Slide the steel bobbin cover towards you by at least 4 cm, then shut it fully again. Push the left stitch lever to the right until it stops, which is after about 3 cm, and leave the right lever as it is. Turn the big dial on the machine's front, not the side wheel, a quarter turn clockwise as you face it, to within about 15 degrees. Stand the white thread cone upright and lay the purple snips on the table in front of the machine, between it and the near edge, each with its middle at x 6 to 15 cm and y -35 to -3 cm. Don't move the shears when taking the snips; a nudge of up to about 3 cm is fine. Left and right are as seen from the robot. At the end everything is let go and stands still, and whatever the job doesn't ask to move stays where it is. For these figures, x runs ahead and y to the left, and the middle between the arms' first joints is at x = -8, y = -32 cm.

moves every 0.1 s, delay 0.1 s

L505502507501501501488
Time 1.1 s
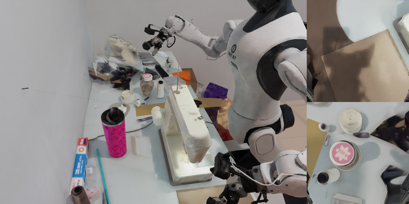C536 R486636568431561462452500588121e599633587 L541660348422559519525502597120e660634373

L510504515501501503487
L517507523501501504465
L520508528502502504472e526495525
L519508525502502504483e525490518
L520510526502502503468
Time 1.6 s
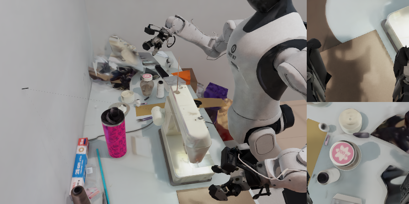C536 R486636568431561462452500588121e599633587 L547662357418553522527502596084e667634382

L521510529503502503471
L521509530503503504480e523489524
L520509530502503505471e523484521
L521512532502503504474
L519511532503502503483
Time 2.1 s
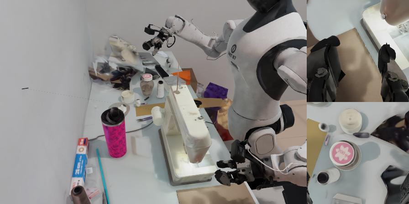C536 R486636568431561462452500588121e599633587 L556666370415546527531502595038e677630393

L515510533503502504481e516486519
L512510535503502505483e516482512
L513512535503503504489
L509510531503502503493
L505508525502501503495e509487498
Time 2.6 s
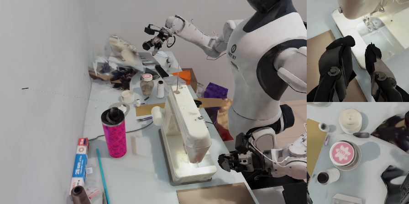C536 R486636568431561462452500588121e599633587 L563671386413538532535501594011e684625403

L503506521502501503500e509484487
L506507519501503501500
L505506514
L502504508501500500500
L502503507501500501495e503492489
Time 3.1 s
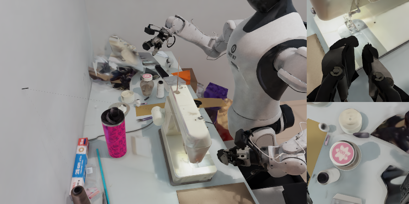C536 R486636568431561462452500588121e599633587 L564673395412534535537500593006e686620402

L501503507501500501495e503491486
L504505509501501500500
L502503508
L502504507500501501500
L502503506
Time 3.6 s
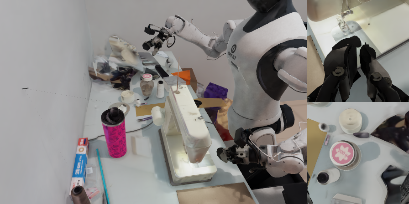C536 R486636568431561462452500588121e599633587 L565674398412531535537500593000e687618400

L501503502
hold
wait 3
L494504502
L487507504
L478511506
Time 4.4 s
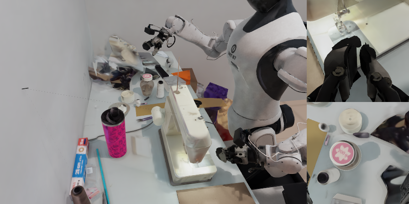C536 R486636568431561462452500588121e599633587 L564675400412531536538500593000e686620400

L474512507
L481507505
L485507504
L486509504
L486509504
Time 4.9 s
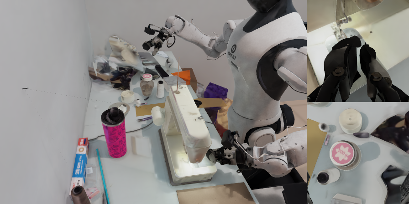C536 R486636568431561462452500588121e599633587 L554680402412531536538500593000e680628399

L491505502
L496507501
L498508500
L499508500
L499505500
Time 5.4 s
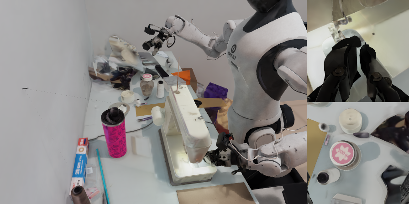C536 R486636568431561462452500588121e599633587 L551684403412531536538500593000e677632398

L500505500
L500507500
L501510500
L502510500
L503510500
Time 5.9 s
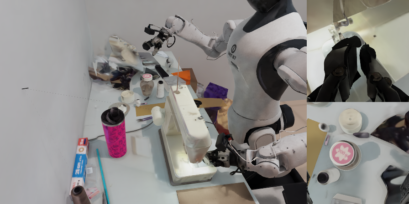C536 R486636568431561462452500588121e599633587 L550684403411528536538501593000e676633398

L504510500499501497500
L504510499499501497500
L504510499499501497500
L505510499499500497500
L505510499499500497500
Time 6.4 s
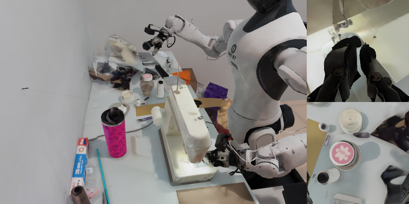C536 R486636568431561462452500588121e599633587 L549684403411528537539501592000e676633398

L505510499499500497500
L505510499499500497500
L505510499499500497500
L505510499499500497500
L505510499499500497500
L505510499499500497500
L505510499499500497500
L510510500499500497500
L516510501499500497500
L520511501500500497500
L520511501499500497500
L520511501499500496500
L521511502499500496500
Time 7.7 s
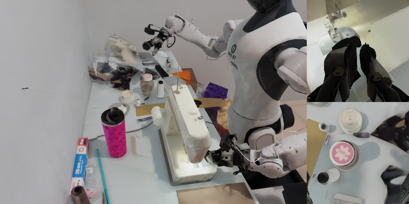C536 R486636568431561462452500588121e599633587 L554684404411527537538501592000e679630398

L522511502499500496500
L521511502499501496500
L516511501499501496500
L515512500499500496500
L515511501498500496500
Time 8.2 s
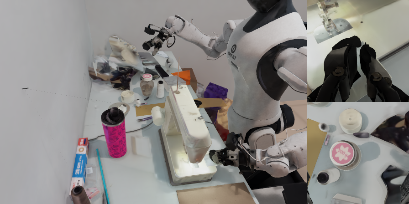C536 R486636568431561462452500588121e599633587 L560684405411527537538500592000e682626399

L516512501498501496500
L513511500499501496500
L512511500499500496500
L513512500499500496500
L514512501499500497500
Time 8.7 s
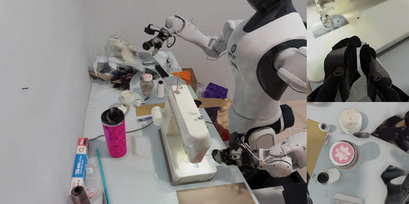C536 R486636568431561462452500588121e599633587 L563684405411527536538501593000e684624400

L514512501499501496500
L512512500499500496500
L510512500499500496500
L509512500499501496500
L508512500499501496500
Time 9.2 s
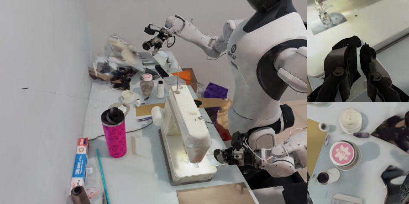C536 R486636568431561462452500588121e599633587 L565684405411527536538501593000e685622400

L508512500499501496500
L508512500499500496500
L508512500499500496500
L508512500499500496500
L508512500499501496500
L508512500499501496500
L508512500499501496500
L508512500499500496500
L508512500499500496500
L509503500499501496500
L511495500499501496500
L517495501499500497500
L520496502
L523504502
L522509502
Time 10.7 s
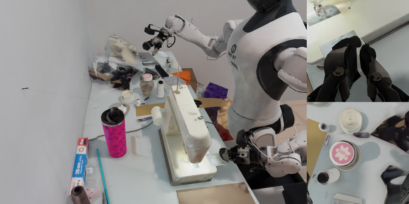C536 R486636568431561462452500588121e599633587 L572683406412530537539500592000e688617401

L504510499
L486507498
L476501497
L478500498
L482500498
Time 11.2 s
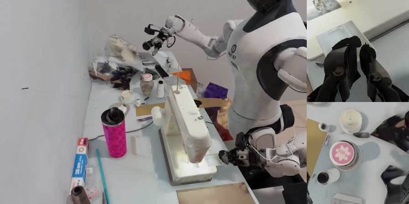C536 R486636568431561462452500588121e599633587 L570686405412531536538501592000e687619401

L489500499
L491500499
L491500499
L491500499
L492500499
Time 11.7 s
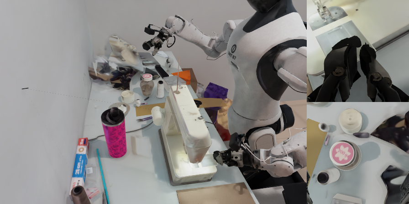C536 R486636568431561462452500588121e599633587 L564686405412531536538501592000e684624400

L495500500
L495500500
L494500500
L493500499
L496500500
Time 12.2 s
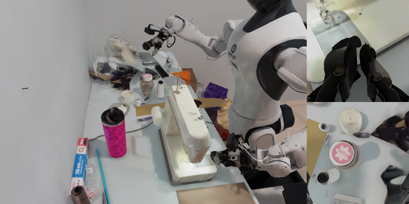C536 R486636568431561462452500588121e599633587 L561686404412531536538500592000e683625400

L498500500
L498500500
L498500500
L498500500
L498500500
L498500500
L498500500
L498500500
L498500500
L498500500
L498500500
L498500500
L499486501501504503514
L501473503503507506507
L501459505504510509509
L503454507505512509500
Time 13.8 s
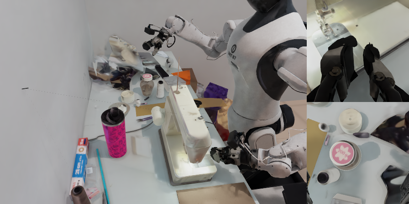C536 R486636568431561462452500588121e599633587 L561677406414523545546499589008e682624395

L499449509506512510509
L495449510505512509507e495486464
L494452511505512508509e492485459
L495456512504512508506
L496468509503509506506
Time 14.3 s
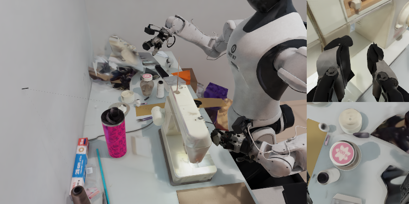C536 R486636568431561462452500588121e599633587 L560655411422506562562499578019e681619382

L496476505502506504500e491489474
L498487502501503502500e494488479
L501496502
hold
hold
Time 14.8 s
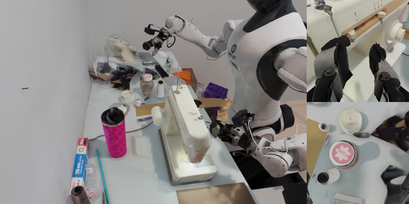C536 R486636568431561462452500588121e599633587 L559647412426501568568500574023e678616374

hold
L493499504
L486499506
L488498514
L494499519e494501493
L498499514e496497493
L500500513
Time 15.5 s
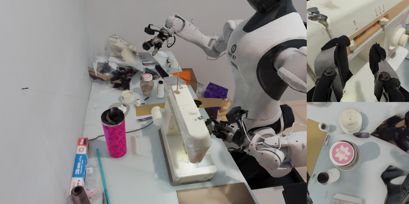C536 R486636568431561462452500588121e599633587 L554647417426501567567501574023e675618373

L499500512
L499499513
L499499509
L499499508
L499499508
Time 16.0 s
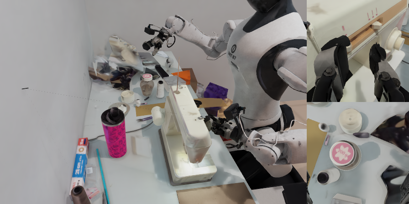C536 R486636568431561462452500588121e599633587 L554647422426501568568500574023e675619373

L499499508
L499499508
L499499508
L500499507
L500499504
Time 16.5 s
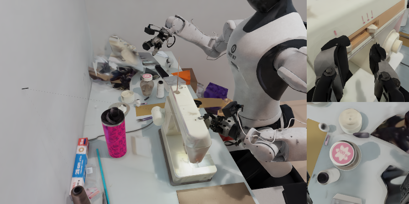C536 R486636568431561462452500588121e599633587 L553647425426501568568500574023e674620373

L500500503
hold
hold
L508501502496501505508
L515503503492501509508
L516507505490501511512
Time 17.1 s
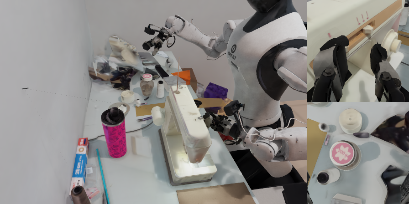C536 R486636568431561462452500588121e599633587 L555647426427500568568507573028e675620374

L513508507489500512507
L508510510489500513509
L504512512490500514506
L501511512490500514509
L501511513490500514506
